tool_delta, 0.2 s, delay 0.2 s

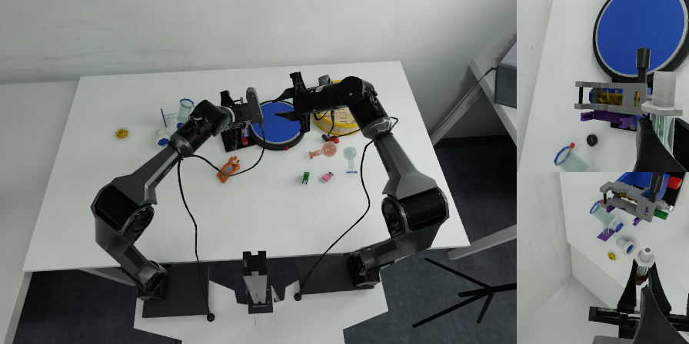R 47 614 512, -68 64 37, 19 64 -75, 27. L -63 691 535, 22 78 59, 26 53 -80, 16. Camera 924, -1 89 46, 100 1 0

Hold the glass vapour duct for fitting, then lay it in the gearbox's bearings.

R499499497501501499501 L533495483509508508484
